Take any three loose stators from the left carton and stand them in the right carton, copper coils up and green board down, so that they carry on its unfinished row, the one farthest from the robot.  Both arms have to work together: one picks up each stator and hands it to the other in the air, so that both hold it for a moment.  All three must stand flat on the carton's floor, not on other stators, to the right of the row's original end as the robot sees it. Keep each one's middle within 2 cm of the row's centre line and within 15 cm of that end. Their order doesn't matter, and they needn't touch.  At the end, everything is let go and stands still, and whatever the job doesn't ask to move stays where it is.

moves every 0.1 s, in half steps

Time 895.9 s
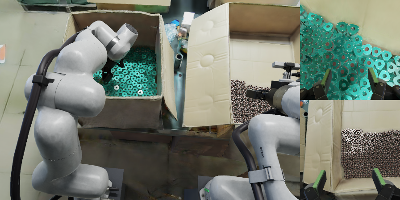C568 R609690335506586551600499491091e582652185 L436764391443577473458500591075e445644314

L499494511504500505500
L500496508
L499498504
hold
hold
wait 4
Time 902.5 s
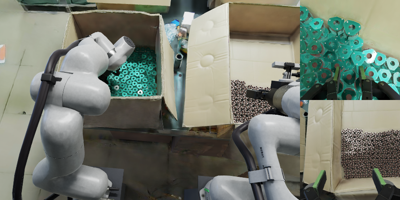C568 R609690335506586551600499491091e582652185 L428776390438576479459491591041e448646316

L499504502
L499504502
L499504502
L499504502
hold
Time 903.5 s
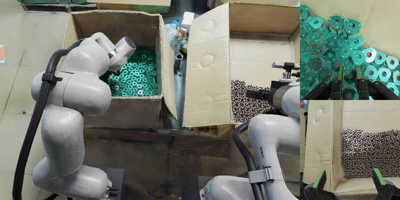C568 R609690335506586551600499491091e582652185 L429777390438576480459490591027e449647316

L496502501498498501473
L496500501498498501474
L496500501498498501474
L496500501
L496500501
L496500501
L496500501
L496500501
L496500501
L496500501
L496500501
L496500501
L496500501
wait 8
R500498508500500500465 L498490501
R500498515500500500465 L500482500
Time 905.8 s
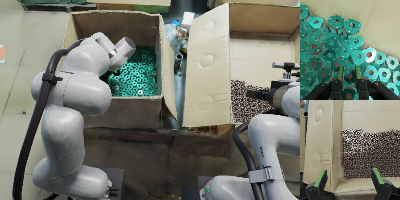C568 R609691335506586551600499491083e582651186 L429777390437575480459490591026e449647316

R502494533500500500469 L504456501
R501488552500500500479 L510430499
R499484578499498504489 L525392499498500494490
R494482598497498511500 L541360496498504488490
R485482615494492529500 L566330497502510464490
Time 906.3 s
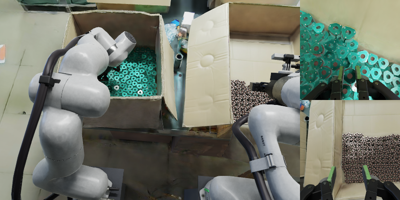C568 R610689342505585552600499492056e583645191 L429770392438575480458489590026e448645314

R480484627489490545500 L582312496504516444490
R474484635486484558500 L594308494506520429490
R471486638484480563500 L598312491507524420490
R463488634482478566500 L608328490510526417490
R456486630481478567500 L618344496514528414490
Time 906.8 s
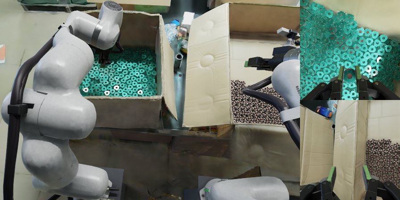C568 R603687365467583545593537499056e598630218 L448736396476596488464503593026e442631294

R446486625482478566500 L630360500514530416490
R439486621482478564500 L637368504516530416490
R429488616484478563500 L645374510516530416490
R423488611486476563500 L651376517517528418490
R417492605486478563500 L658382519519528417490
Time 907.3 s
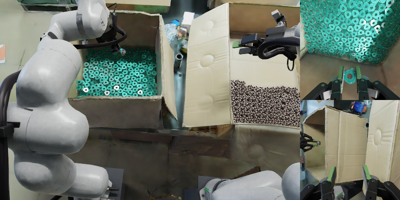C568 R589685383428562531566575503056e600625249 L473715399528596496479510597026e440628285

R413496600488478562500 L662384516517528418490
R410500588488478558500 L665390513517528418490
R409504578488478558500 L667396512517528418490
R411508565489480553500 L665408513517528419490
R416508555488482552500 L663418513518528421490
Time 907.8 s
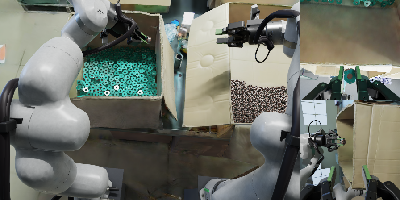C568 R570684396406530517531595502056e592630277 L504700403571570497496509600026e441629288

R417508544491484547500 L652428510517524432490
R415504536492486542500 L645434508516522441490
R414504528496490528500 L629442505512516459490
R415502524497492518500 L617446500512514471490
R422498518498496509500 L598452499509510483490
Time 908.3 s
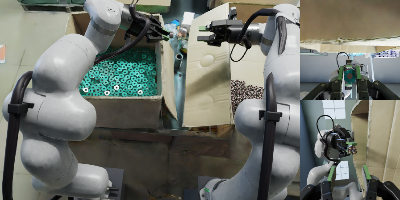C568 R553687401401510509510599499056e587636289 L527694404587548492506505600026e443632295

R427496516 L585458499511506488490
R436498515 L567464501510504491490
R442500516 L553468503508502493490
R450500515 L536470502508500493490
R458500513 L524470503506498494490
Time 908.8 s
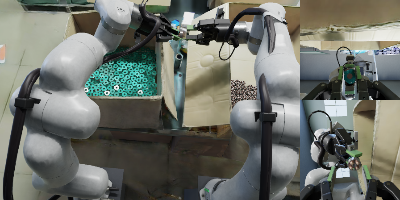C568 R542687402401509507509600500056e585636290 L536693403588546490509503600026e445633297

R470500511 L518472503506498494490
R478498509 L515472502507500496490
R486498508 L517472501507500496490
R492498507 L517472501507500496490
R494496506 L516472499507500496490
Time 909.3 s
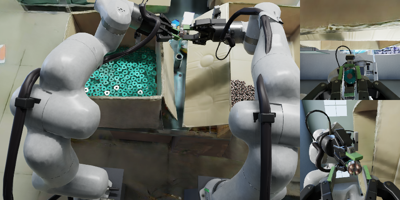C568 R539687403401509507509600500056e584636290 L536693404588546491509503600026e445633298

R494496506 L516472499507500496490
R494496506 L516472499507500496490
R494496506 L516472499507500496490
R494496506 L516472499507500496490
R495496504 L515476500505500496490
R496496501 L508482498
R499496498 L501490498
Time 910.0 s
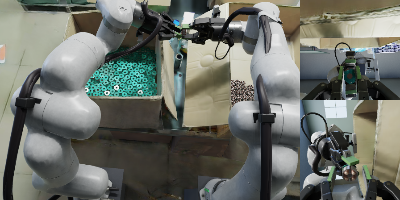C568 R538687404401509509509600499056e584636289 L538690404589545491509501600026e446633297

R501498496 L497494497
R501498496 L497496497
R501500496 L497496497
R501500496 L497496497
R501500496 L497496497
R501500496 L497496497
R501500496 L497496497
L497498497
L497498497
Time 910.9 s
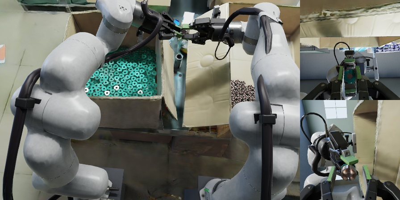C568 R538687404401509509509600499056e584636289 L539689404589545492509501600026e446633297

L497500497
L497502497
L497504497
L497504497
R500500500500500500460 L497504497
R500500500500500500460 L497504497
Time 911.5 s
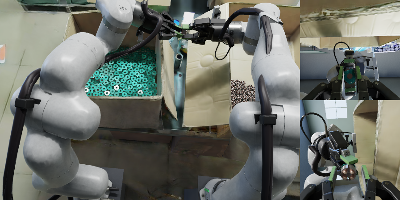C568 R538687403401509509509600499048e584636289 L538689404589545492509501600026e446633297

R500500500500500500460 L497502497
R500500500500500500460
R500500500500500500468
R500500500500500500472
R500500500500500500472
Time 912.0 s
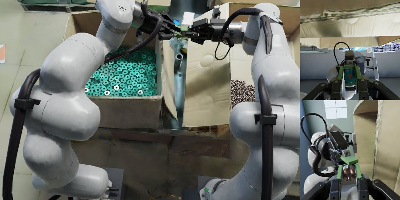C568 R538687403401509509509600498028e584636288 L538689404589545492509501600026e446633297

R501500502500500500473
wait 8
L500502500500500500515
L500502500500500500515
L500502500500500500515
L500500500500500500507
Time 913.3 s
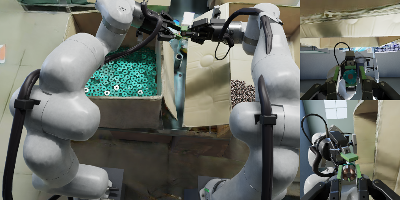C568 R538687404401509510509600498028e584636288 L538689403589545492509501600042e445633297

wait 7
R512500498 L488500502
R522498497 L476500503
R551498495 L449502503
R575496492 L425502500501502502500
R610496483501496496490 L391508491501506516500
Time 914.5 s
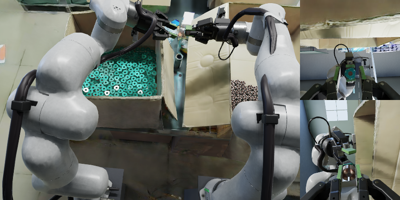C568 R544686404401508512508600498028e586636289 L531690405589545494507500600041e444632296

R635500476499494490490 L364512485502510533500
R661508472497492470490 L341520473504516555500
R677516471496492451490 L328524464504518570500
R684528473493492435490 L326530459504518580500
R686534473491492428490 L328534456503518585500
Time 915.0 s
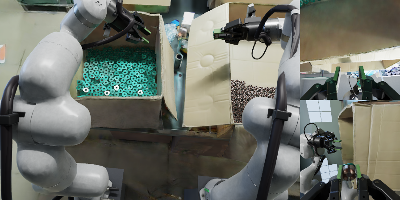C568 R572688401405527513527596497028e592635288 L504695401570571490517498599041e440630291

R682548474489492424490 L333544452503516587500
R683560476487492422490 L334552450503516587500
R678582481487494422490 L339564444503514587500
R678600486488496420490 L343572437504514589500
R668620489490496419490 L349582431506514588500
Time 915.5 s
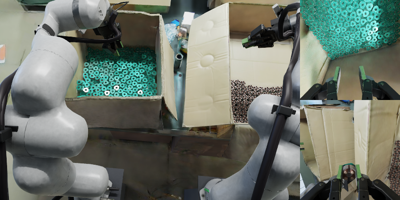C568 R607698396427568509568573492028e596636289 L472706393521597487529506595041e440627283

R661632487490494419490 L356586431510514587500
R644646486490492419490 L365596434514516588500
R628658482490490419490 L372604436516516587500
R606670478489490424490 L381614440516518587500
R589674475490490426490 L387622444517518585500
